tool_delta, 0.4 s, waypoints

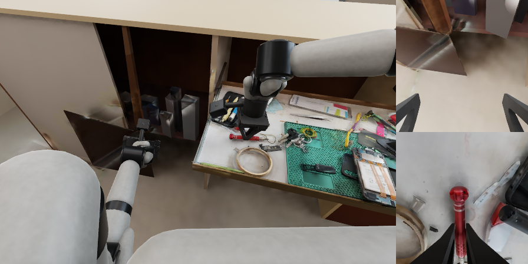R 140 401 384, -1 100 0, 8 0 100, 11. L -222 614 531, -14 65 75, 98 21 0, 89. Base. Camera 419, 1 71 70, 100 -1 0

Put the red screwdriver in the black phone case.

R500503479501501500489 L500500501500500500500 B500500499
